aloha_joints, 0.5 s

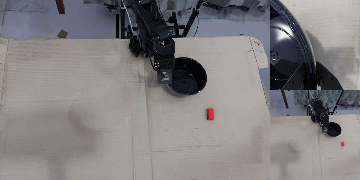R joints -21 -58 67 56 -115, 137 45 62, 41 16 -90, -7 -98 -21, 3. Camera 515 -129 792, -41 10 -91, 6 99 8
[-0.369, -1.005, 1.173, 0.980, -2.010, 0.02]

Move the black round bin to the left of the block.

[-0.611, -0.742, 1.137, 0.770, -2.038, 0.00]
